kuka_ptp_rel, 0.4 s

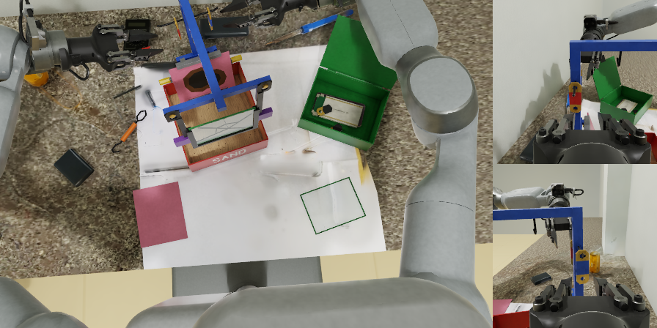R joints 20 70 -84 23 96 17 -88, 646 6 276, -10 96 -24, 99 10 -1, 36. L joints 8 -38 18 -72 -43 12 65, 590 160 283, 25 -89 -37, -96 -28 1, 37. Camera 129 1 1044, 24 -2 -97, -7 -100 0

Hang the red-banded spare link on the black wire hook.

R: PTP_REL {A1 -0.11, A2 -0.09, A3 0.57, A4 0.05, A5 -0.57, A6 -0.07, A7 0.00}
R: GRIP(36.3)
L: PTP_REL {A1 -2.79, A2 -2.65, A3 1.09, A4 3.65, A5 1.49, A6 0.04, A7 2.05}
L: GRIP(37.7)
